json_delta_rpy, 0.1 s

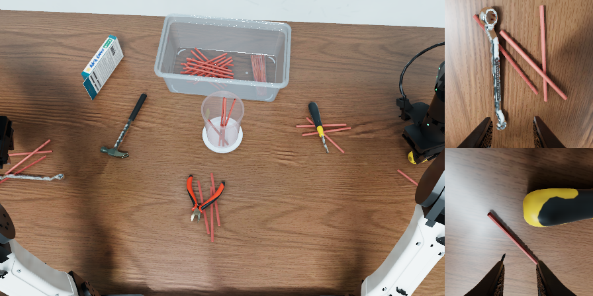R 344 -432 71, -24 -13 -96, 33 -94 4, 25. L 301 462 105, 7 5 -100, 100 2 7, 29. Camera 1 -2 858, 40 1 -91, 4 -100 0

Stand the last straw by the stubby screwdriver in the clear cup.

{"right": {"position": {"x": -1.8, "y": 2.9, "z": 0.8}, "rotation": {"roll": 0.0, "pitch": 0.7, "yaw": 4.9}}, "left": {"grip": 0.30}}
